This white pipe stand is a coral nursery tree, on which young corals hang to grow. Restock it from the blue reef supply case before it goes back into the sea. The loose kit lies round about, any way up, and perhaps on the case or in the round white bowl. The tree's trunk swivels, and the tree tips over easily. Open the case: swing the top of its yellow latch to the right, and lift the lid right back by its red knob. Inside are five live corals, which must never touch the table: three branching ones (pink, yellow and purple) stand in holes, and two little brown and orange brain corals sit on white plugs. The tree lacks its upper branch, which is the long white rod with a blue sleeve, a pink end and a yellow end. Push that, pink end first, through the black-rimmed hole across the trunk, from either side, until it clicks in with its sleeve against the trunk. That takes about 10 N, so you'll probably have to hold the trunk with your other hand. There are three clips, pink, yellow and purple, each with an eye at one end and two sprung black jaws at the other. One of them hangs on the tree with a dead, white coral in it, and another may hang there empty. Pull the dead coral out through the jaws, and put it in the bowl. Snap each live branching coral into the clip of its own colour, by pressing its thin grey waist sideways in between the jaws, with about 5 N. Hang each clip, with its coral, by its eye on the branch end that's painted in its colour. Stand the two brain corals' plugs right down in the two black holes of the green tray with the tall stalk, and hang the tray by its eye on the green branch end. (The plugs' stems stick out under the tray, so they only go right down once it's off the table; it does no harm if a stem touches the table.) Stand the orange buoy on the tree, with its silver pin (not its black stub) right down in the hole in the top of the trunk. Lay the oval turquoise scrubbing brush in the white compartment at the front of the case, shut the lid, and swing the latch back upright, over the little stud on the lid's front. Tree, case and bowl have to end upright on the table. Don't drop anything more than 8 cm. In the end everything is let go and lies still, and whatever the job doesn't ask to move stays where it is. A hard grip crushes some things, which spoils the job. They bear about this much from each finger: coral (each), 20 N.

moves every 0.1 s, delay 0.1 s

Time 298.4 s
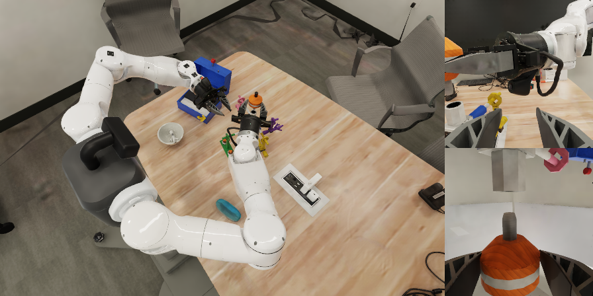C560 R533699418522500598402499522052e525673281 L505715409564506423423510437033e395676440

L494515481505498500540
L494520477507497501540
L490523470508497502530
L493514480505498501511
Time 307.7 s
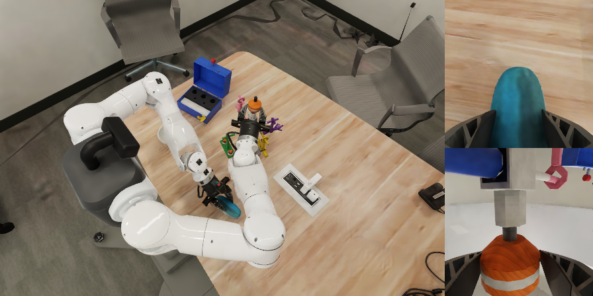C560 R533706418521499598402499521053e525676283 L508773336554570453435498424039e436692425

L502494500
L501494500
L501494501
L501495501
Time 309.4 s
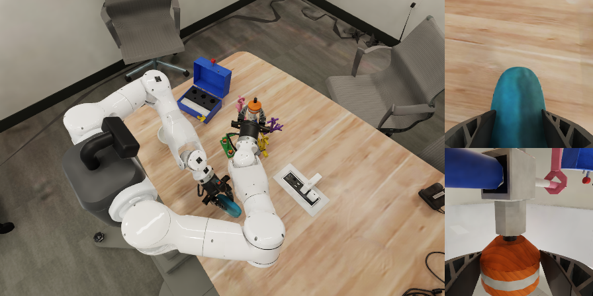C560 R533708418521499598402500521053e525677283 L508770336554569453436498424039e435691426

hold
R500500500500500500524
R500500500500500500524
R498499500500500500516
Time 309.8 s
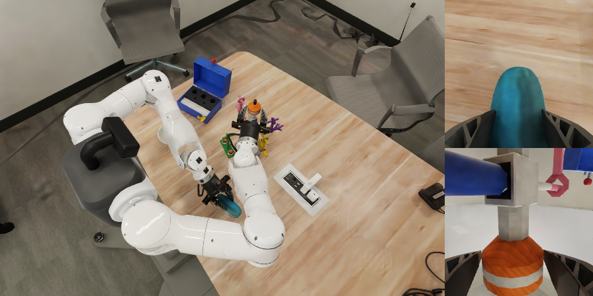C560 R534708417522499598402500522067e525677283 L508770336554569453436498424039e435691426

R498499500
R497500500
hold
hold
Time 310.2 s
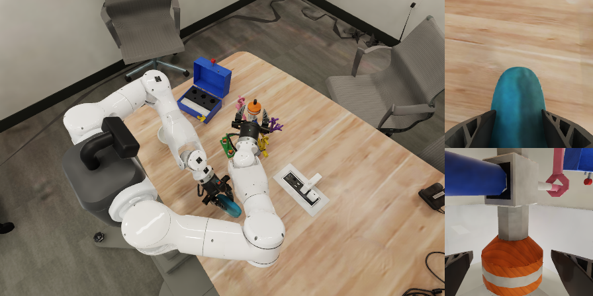C560 R534708417522499598402500522076e525677283 L508770336554569453436498424039e435691426

R498500494
R497500488
R499500490
R499498491
R499497490
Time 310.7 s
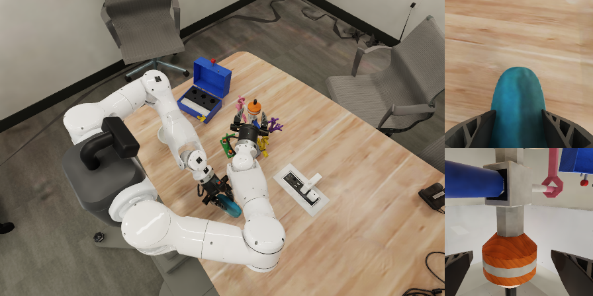C560 R532709414522500598402500522076e525677280 L508770336554569453436498424039e435691426

R499497489
R498498490
R499498490
R499499493
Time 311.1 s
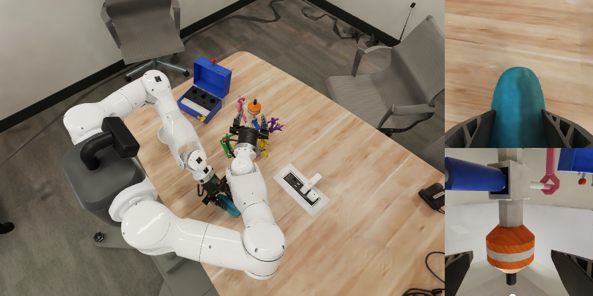C560 R531708410522499598402500522076e524676276 L508770336554569453436498424039e435691426

R500498494
R499498493
R500499493
R499499494
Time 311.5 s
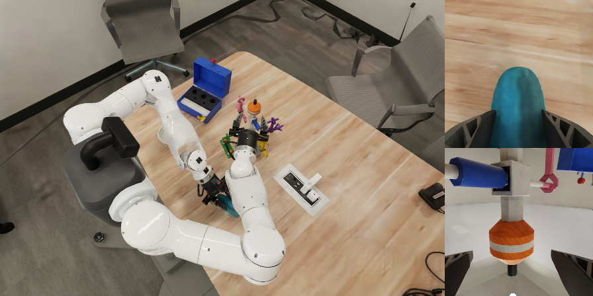C560 R531707407522499598402500522076e524676273 L508770336554569453436498424039e435691426

R499499495
R499499496
R500499496
R500499495
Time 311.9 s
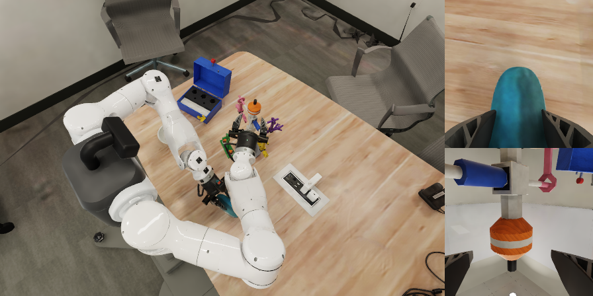C560 R531707406522499598402500522076e523676271 L508770336554569453436498424039e435691426

R499499495
R499499496
R499499496
R499499495
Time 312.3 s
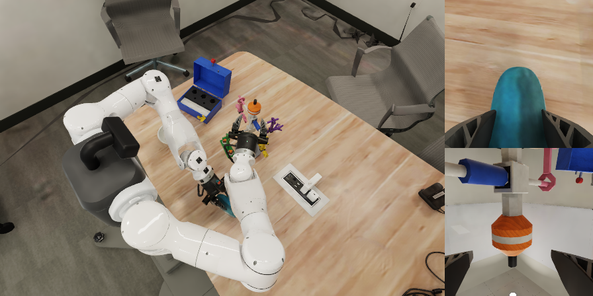C560 R530706404522499598402500522076e523675269 L508770336554569453436498424039e435691426

R500499495
R500499496
R499500496
R499500497
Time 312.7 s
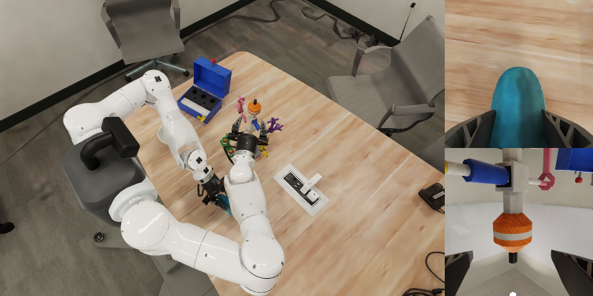C560 R530706402522499598402500522076e522675268 L508770336554569453436498424039e435691426

hold
hold
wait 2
L494497513
L489494526
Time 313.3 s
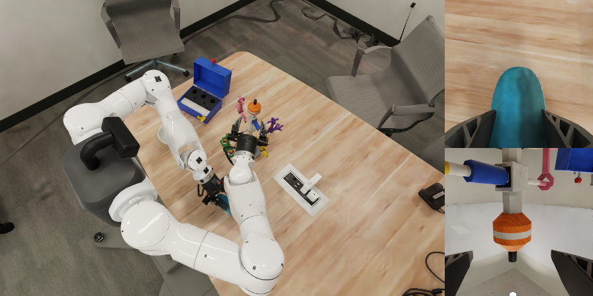C560 R530706402522499598402500522076e522675267 L508770337554569453435498424039e434690427

L486493534
L485493534500499501500
L485494534
L486494534
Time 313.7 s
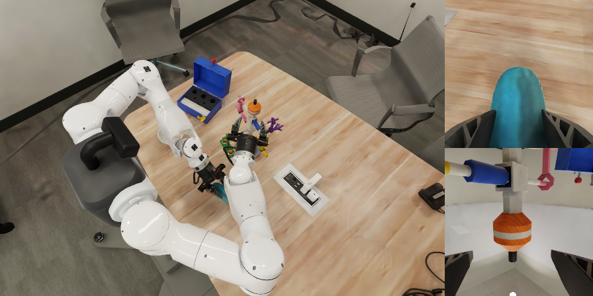C560 R530706402522499598402500522076e522675267 L502766351554570453436498423039e423684434

L486495535
L487495535500499501500
L487495535
L487495535
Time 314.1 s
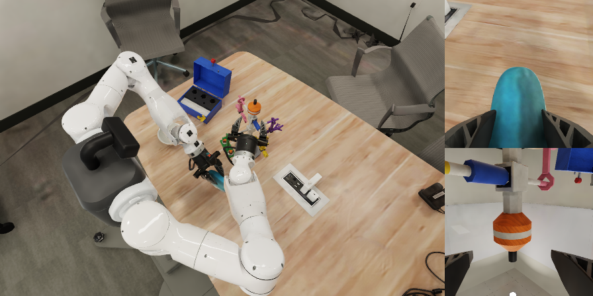C560 R530706402522499598402500522076e522675267 L498764363554570453436497423039e412679438

L487496536
L488496536501499501500
L489497536
L489497537
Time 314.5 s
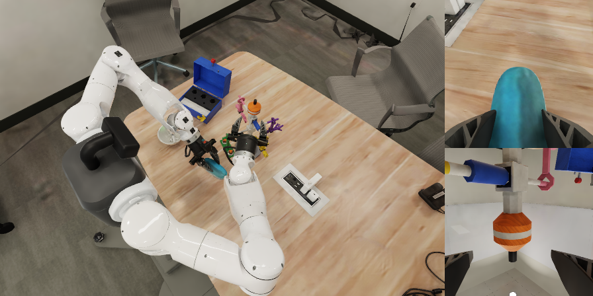C560 R530706402522499598402500522076e522675267 L493761379553571453436497423039e399674440

L489498537500498501500
L489498538
L489498537
L489498537
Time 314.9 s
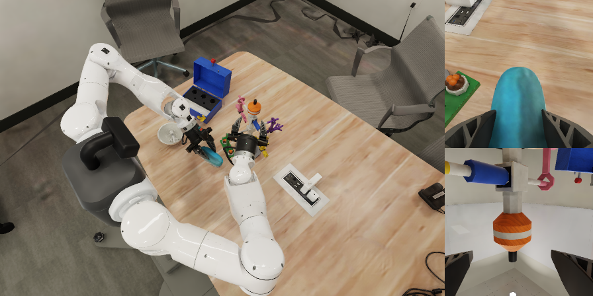C560 R530706402522499598402500522076e522675267 L488760393553571454437497422039e389672440

L489499537501499501500
L489500538
L489499538
L489500538501498500500
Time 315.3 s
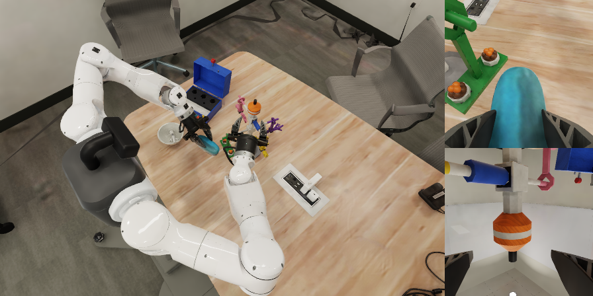C560 R530706402522499598402500522076e522675267 L485759405553571454437497422039e383671439

L489500537
L489501536
L489501537
L489502538501499501500
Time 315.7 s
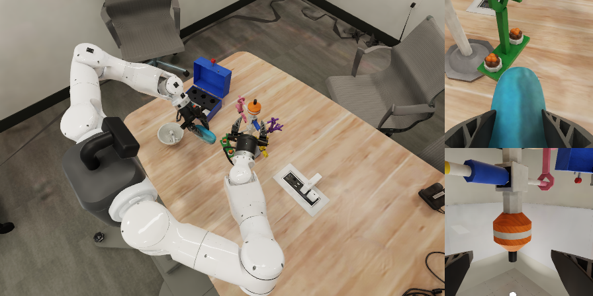C560 R530706402522499598402500522076e522675267 L481759420554571455438497421039e379671439

L489502538
L489502537501498501500
L488503538
L488503537
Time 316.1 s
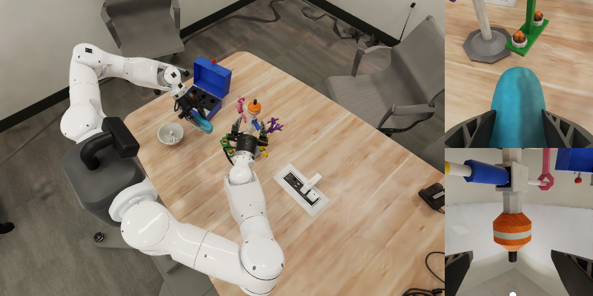C560 R530706402522499598402500522076e522675267 L477758436554572457439498420039e379672439

L488504537
L489505535500499500500
L489505536
L489506536500498500500
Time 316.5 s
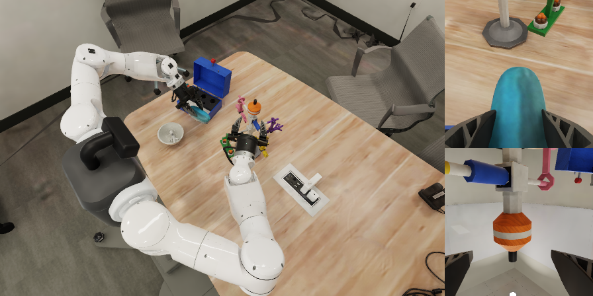C560 R530706402522499598402500522076e522675267 L473760451555572457440498420039e381673439

L490506536
L490506533
L494504522
L496504517500499500500
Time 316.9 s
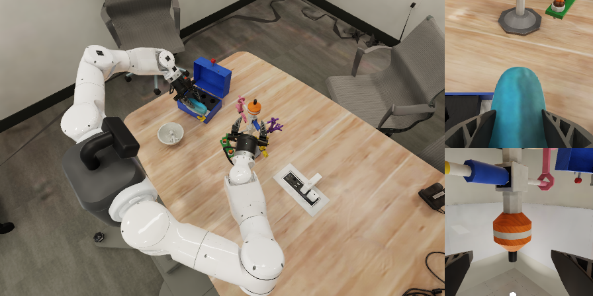C560 R530706402522499598402500522076e522675267 L469761464556572459442499419039e386675440

L496504515
L495504516500499500500
L496503513
L497503510
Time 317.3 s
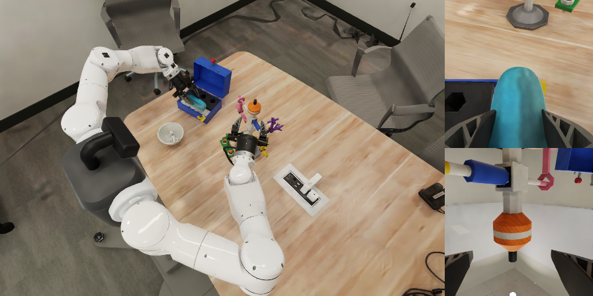C560 R530706402522499598402500522076e522675267 L468762469557571459443499418039e389677440

L498503508500500500500
L499502506
L498502506
L499502505
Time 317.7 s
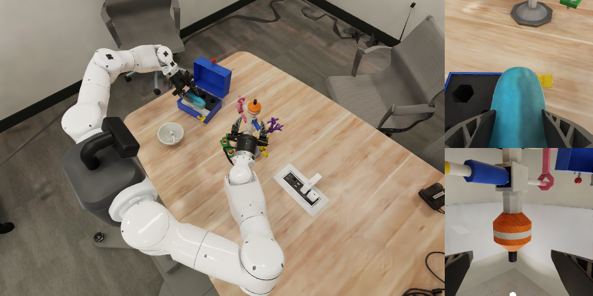C560 R530706402522499598402500522076e522675267 L467763472558571459443499418039e391678440

L498502505500500499500
L499502504
L499502502
hold
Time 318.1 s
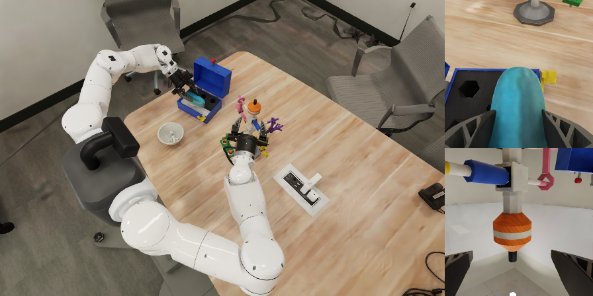C560 R530706402522499598402500522076e522675267 L467763475559570459443500418039e393680440

hold
hold
L499509498
L499516497501500501500
L499513497
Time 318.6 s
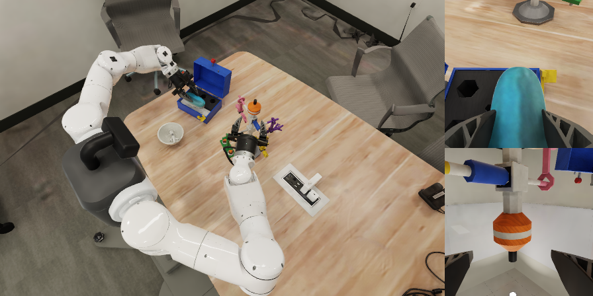C560 R530706402522499598402500522076e522675267 L467765474559570460443500418039e393681440

L499510497
L499512499
L499510499
L500508500
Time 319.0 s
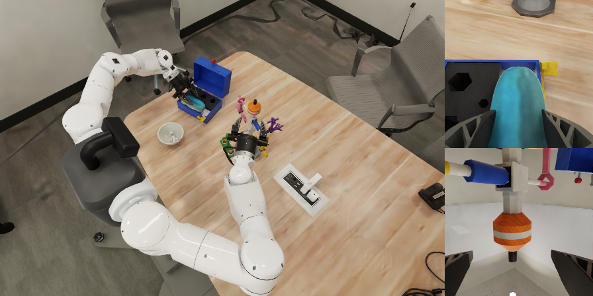C560 R530706402522499598402500522076e522675267 L466770473558571460443500418039e395683440

L500508500
L500508500
L500504500
L500504500
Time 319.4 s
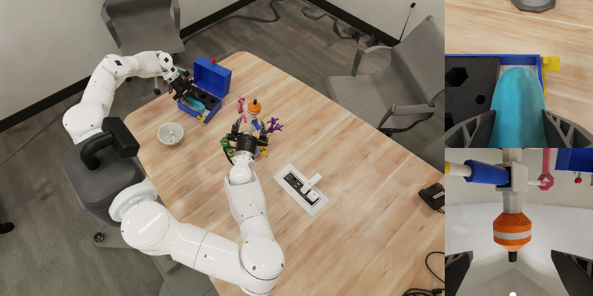C560 R530706402522499598402500522076e522675267 L466772473558571460443500418039e396684440

L500505500
L501507500
L501506501
L500504500
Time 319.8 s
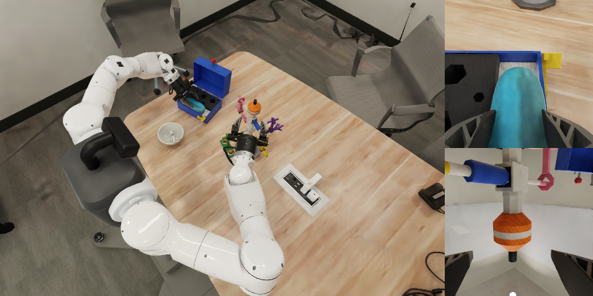C560 R530706402522499598402500522076e522675267 L466774473558571460443500418039e397686440

hold
hold
hold
hold
L500500500500500500527
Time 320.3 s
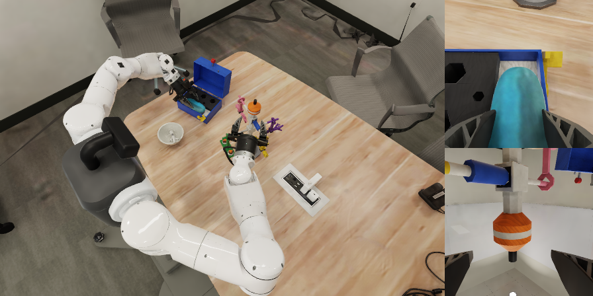C560 R530706402522499598402500522076e522675267 L466775473558571460443500418040e397686440

L500500500500500500527
L500500500500500500518
hold
hold
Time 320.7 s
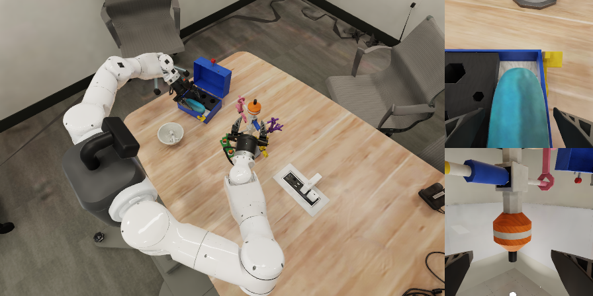C560 R530706402522499598402500522076e522675267 L466775473558571460443500418065e397686440

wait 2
L499490501
L498480502
L489468509
L480464512
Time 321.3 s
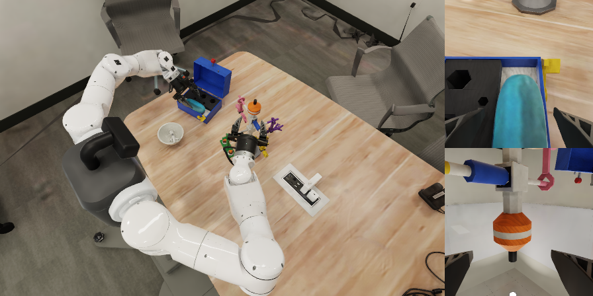C560 R530706402522499598402500522076e522675267 L466769474558571460443500418066e394683440

L488468516500492500500
L499475515500486501500
L506480512499483502494
L510481512499482502494
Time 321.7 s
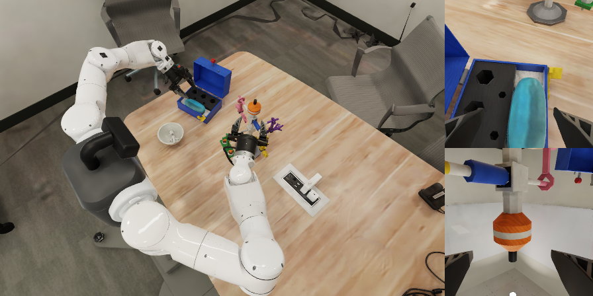C560 R530706402522499598402500522076e522675267 L463757480562572468455499411065e386676440

L511482510499481502487
L511482510500481502487
L510483510500481502488
L512482510499481501494
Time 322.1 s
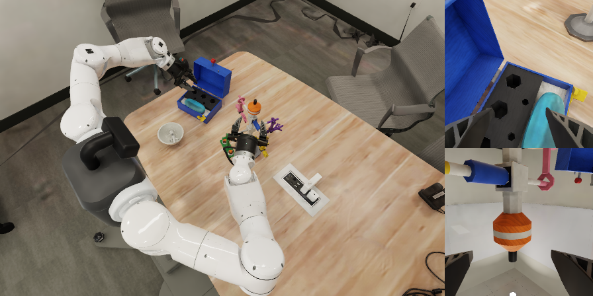C560 R530706402522499598402500522076e522675267 L467751486565574486482497402049e378672438

L513481510499481501500
L512481511499482501500
L512481511499482501500
L512481511500481502500
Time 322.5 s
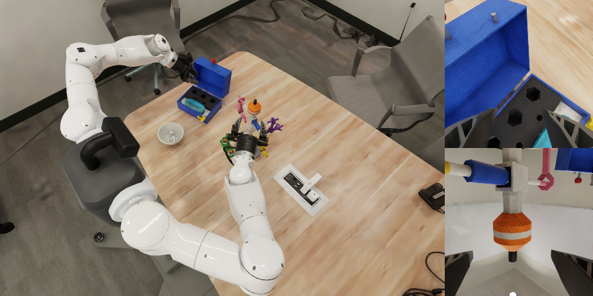C560 R530706402522499598402500522076e522675267 L472744492564576506515496401045e375670438

L513481510500481502500
L514481510500482502500
L514481510500482502500
L514480510500482502500
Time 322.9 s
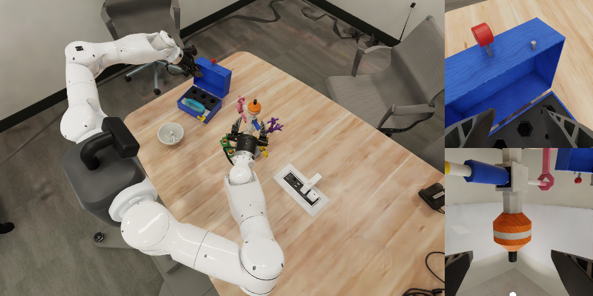C560 R530706402522499598402500522076e522675267 L476737497557579524543497410045e377668438

L514481510499482502500
L514481510499482502500
L513482511500481502500
L513483511500481502500
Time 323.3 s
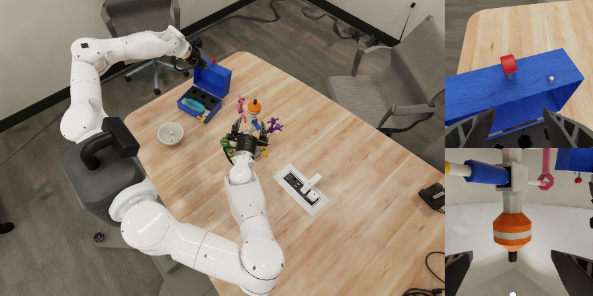C560 R530706402522499598402500522076e522675267 L481729502545581538567498426045e385665439

L514483511500482502500
L514482511500482502500
L509489506500489501500
L505496502
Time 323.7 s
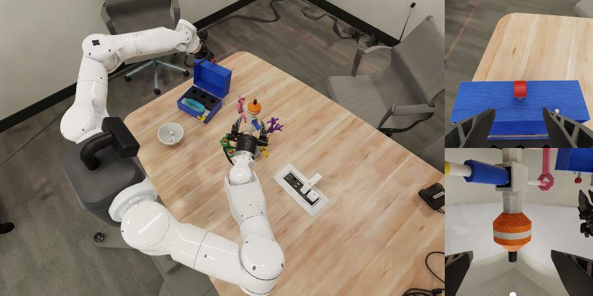C560 R530706402522499598402500522076e522675267 L485724505534582547582499442045e394662439

hold
hold
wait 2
L505511507
L509522514500501501500
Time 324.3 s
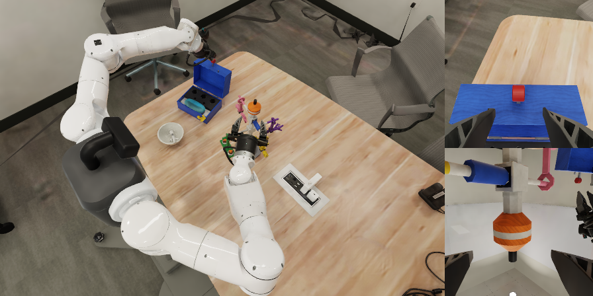C560 R530706402522499598402500522076e522675267 L486724506533582547582499443045e397662439

L509526516
L508523515
L506518512
L504514509
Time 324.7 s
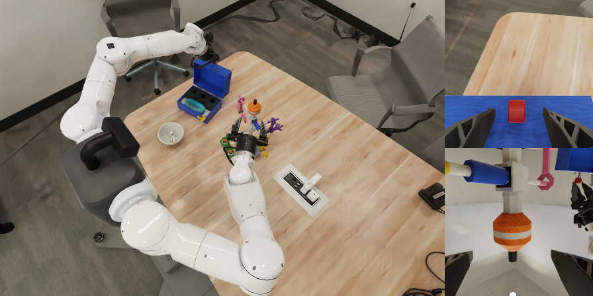C560 R530706402522499598402500522076e522675267 L490733511533582547582500443045e404666439

L502507505500500500494
L500502501500500500494
L500500500500500500487
L500500500500500500487
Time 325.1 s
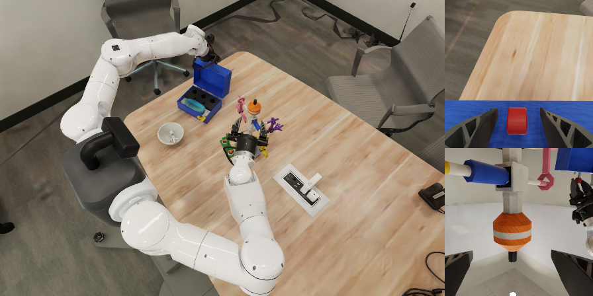C560 R530706402522499598402500522076e522675267 L491735513533582547582500443036e407667439

L499500501501500500487
L499500501500500500487
L499500500500500500487
L500499501500500500488
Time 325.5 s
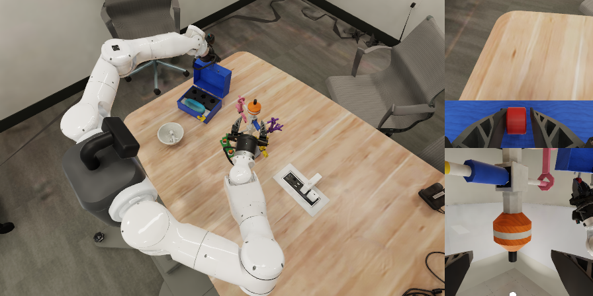C560 R530706402522499598402500522076e522675267 L491735513533582547582500443016e407667439

L501500499500500500493
L501500499500500500494
L500500500500500500494
L494497491500500500504
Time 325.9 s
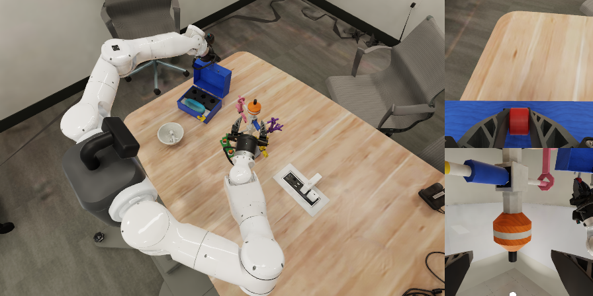C560 R530706402522499598402500522076e522675267 L491735513533582547582500443016e406667439

L488494482
L484494475499501501500
L483495472
L481498470498500501500
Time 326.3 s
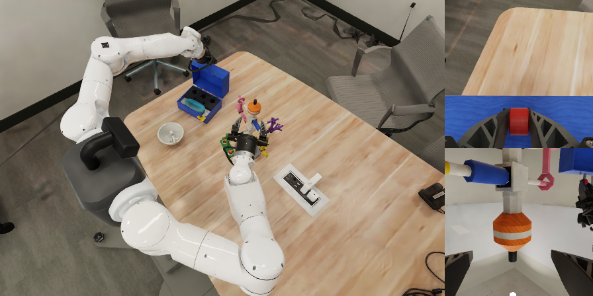C560 R530706402522499598402500522076e522675267 L486733506532582547582501443016e398665440

L480500468
L484501475
L484505475
L482508472499501501500
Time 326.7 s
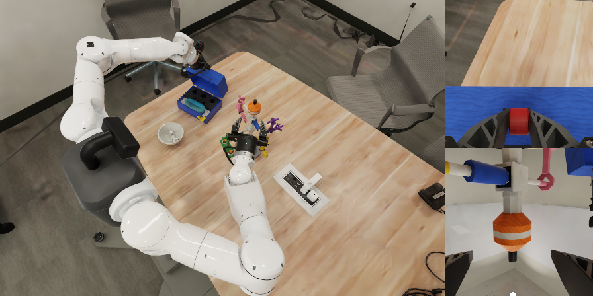C560 R530706402522499598402500522076e522675267 L478733496531583546582501443016e387665439

L484508475
L484511475498500501500
L482515473
L485514477
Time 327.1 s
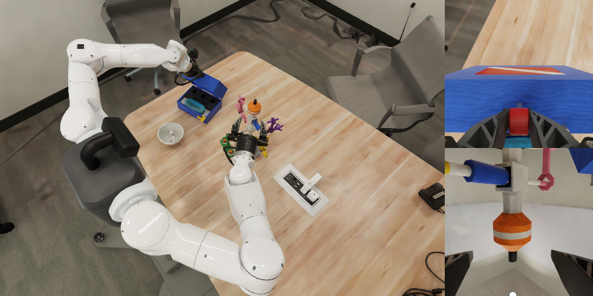C560 R530706402522499598402500522076e522675267 L472736486531584545582501443016e378667438

L485517477
L484521476498501501500
L486520478
L487523480
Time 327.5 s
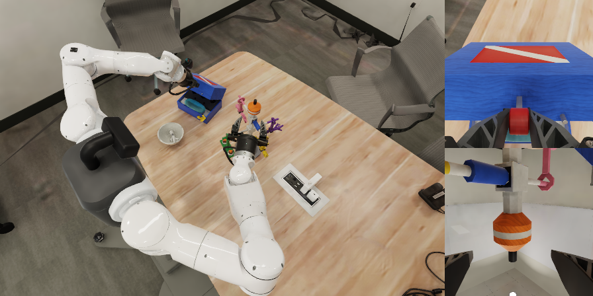C560 R530706402522499598402500522076e522675267 L466742477531584544582500443016e372670436

L486527480499500501500
L488525482
L490525485
L490529485499500501500
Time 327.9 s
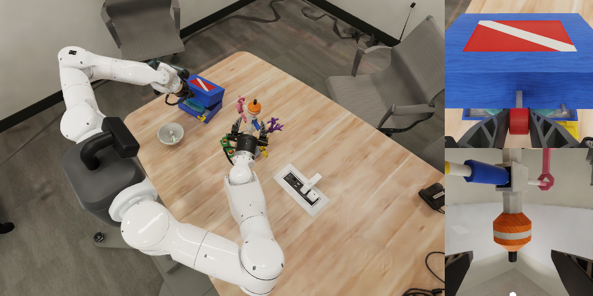C560 R530706402522499598402500522076e522675267 L461753470530585543582500443016e368672435

L491526487
L493524491
L493528491499500501500
L494526492
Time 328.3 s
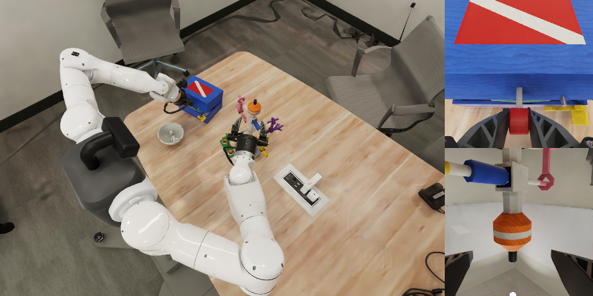C560 R530706402522499598402500522076e522675267 L458762466529586542582500443016e368674435

L495519494
L497510497499500501520
L498505498499500501520
L500501500500500500514
